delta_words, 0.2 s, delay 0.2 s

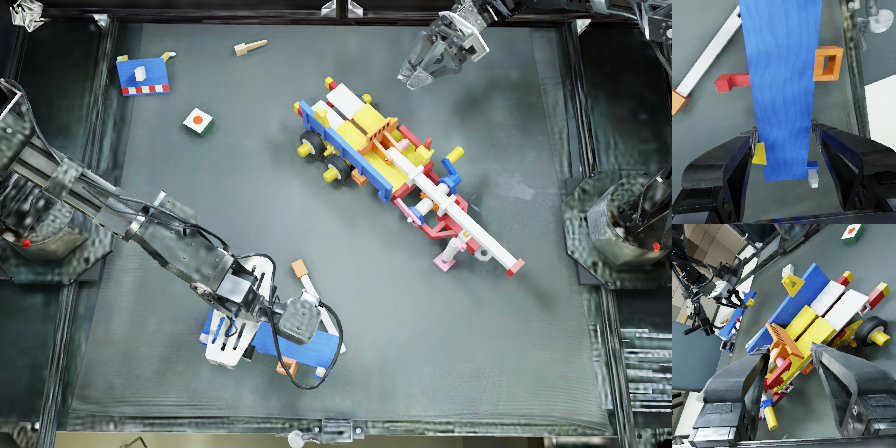R 115 823 552, -79 33 -51, -18 67 72, 39. L -116 916 181, 14 98 -14, -30 -9 -95, 52. Camera 993, 0 93 35, 100 0 0

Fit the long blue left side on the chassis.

R left 3 up 18 near 19 tipaway 11 ccw 3 tipleft 8 open 1 L right 43 up 38 away 34 tipnear 3 cw 1 tipright 14 close 41
